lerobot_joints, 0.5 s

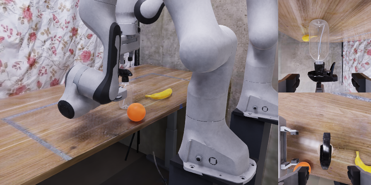R joints 15 12 21 -122 -6 132 70, 462 78 223, 0 -1 -100, 25 -97 0, 59. L joints 9 32 9 -134 -89 85 32, 459 182 123, 25 -97 0, 97 25 0, 78. Camera -295 907 436, 61 -73 -31, -77 -64 0
{"right_j1.pos": 15.3, "right_j2.pos": 11.6, "right_j3.pos": 20.7, "right_j4.pos": -121.8, "right_j5.pos": -5.8, "right_j6.pos": 132.5, "right_j7.pos": 69.7, "right_grip.pos": 75, "left_j1.pos": 9.0, "left_j2.pos": 32.5, "left_j3.pos": 9.3, "left_j4.pos": -134.4, "left_j5.pos": -89.1, "left_j6.pos": 84.8, "left_j7.pos": 31.6, "left_grip.pos": 100}

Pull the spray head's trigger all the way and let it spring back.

{"right_j1.pos": 16.5, "right_j2.pos": 17.7, "right_j3.pos": 19.4, "right_j4.pos": -121.7, "right_j5.pos": -8.7, "right_j6.pos": 137.9, "right_j7.pos": 75.5, "right_grip.pos": 64, "left_j1.pos": 9.1, "left_j2.pos": 32.5, "left_j3.pos": 9.1, "left_j4.pos": -134.4, "left_j5.pos": -89.1, "left_j6.pos": 84.9, "left_j7.pos": 31.6, "left_grip.pos": 100}
